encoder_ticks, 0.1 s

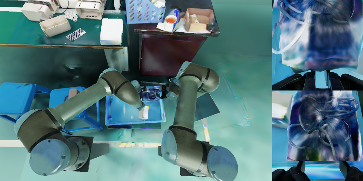R joints 72 10 74 -166 -72 66, 552 -250 222, -4 35 -94, 100 9 -1, 71. L joints 48 18 59 -177 -99 -137, 538 -49 203, 2 -23 -97, -100 -8 0, 20. Camera 53 14 1522, 38 -1 -92, 4 -100 2
2870,2166,2891,160,1228,2804,71,2596,2248,2717,35,918,493,20

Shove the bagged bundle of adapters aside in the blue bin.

2885,2166,2893,155,1234,2817,70,2604,2241,2729,22,914,501,20
